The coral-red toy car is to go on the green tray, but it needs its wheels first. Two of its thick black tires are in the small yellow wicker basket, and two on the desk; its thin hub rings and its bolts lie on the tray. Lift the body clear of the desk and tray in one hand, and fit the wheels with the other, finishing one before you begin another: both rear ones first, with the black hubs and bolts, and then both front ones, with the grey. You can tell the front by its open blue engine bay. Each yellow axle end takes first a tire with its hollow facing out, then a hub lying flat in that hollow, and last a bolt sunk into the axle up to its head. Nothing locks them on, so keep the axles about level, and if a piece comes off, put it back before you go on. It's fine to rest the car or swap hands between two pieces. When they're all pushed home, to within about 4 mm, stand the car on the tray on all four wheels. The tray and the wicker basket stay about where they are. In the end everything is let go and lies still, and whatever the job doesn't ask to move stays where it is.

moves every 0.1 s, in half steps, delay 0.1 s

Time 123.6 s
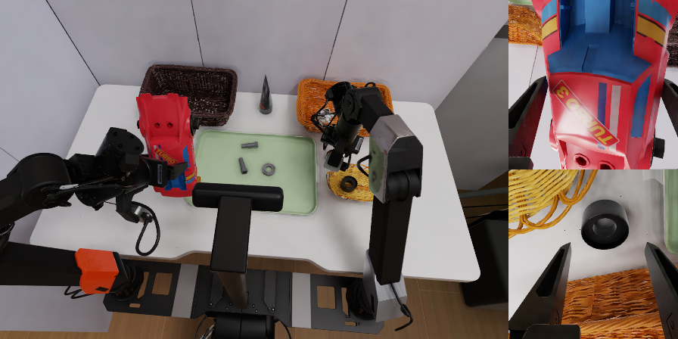C561 R561690369505599512409500541058 L453642334534567566406518530090

R506498500
hold
hold
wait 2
R500512502
R500524506
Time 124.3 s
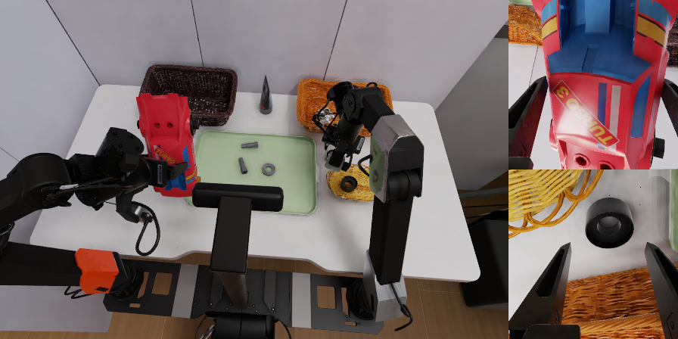C561 R562690369505599512409500541058 L453642334534567566406518530090

R500532508
R500536508
R500532504
R500524502
R500512502500498500473
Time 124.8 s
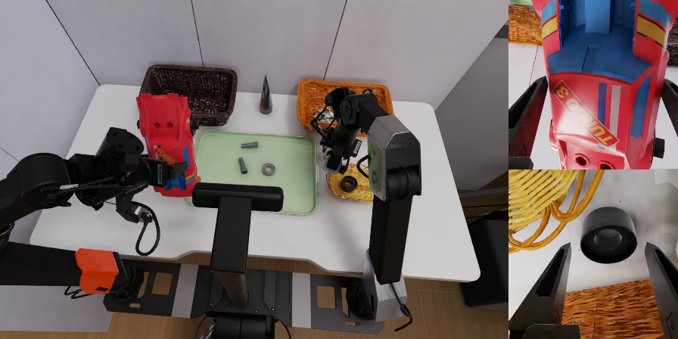C561 R562696370505599513409500541058 L453642334534567566406518530090

R500504502500498500473
R500502502500500500485
R500502502500500500487
R500502500500500500487
R500502500500500500487
R500492500
R500482500
R500472496
R498466498
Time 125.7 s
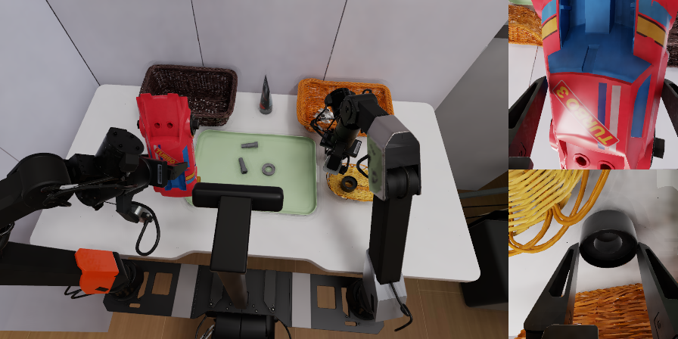C561 R562696370506599512409500541045 L453642334534567566406518530090

R498468496
R498470496
R498480496
R496486500
R496492500
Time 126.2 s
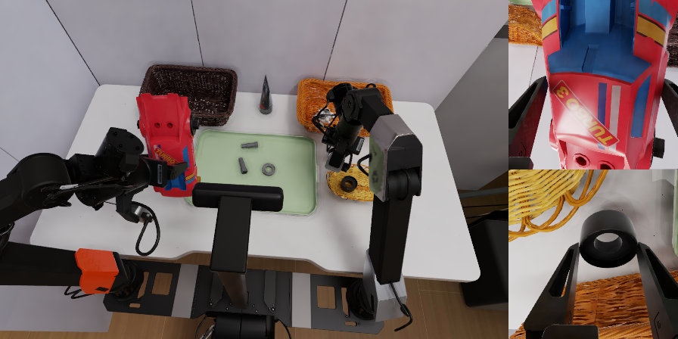C561 R562691369506599511409501541045 L453642334534567566406518530090

R498494500
R498494500
R498494500
R498494500
R498496500
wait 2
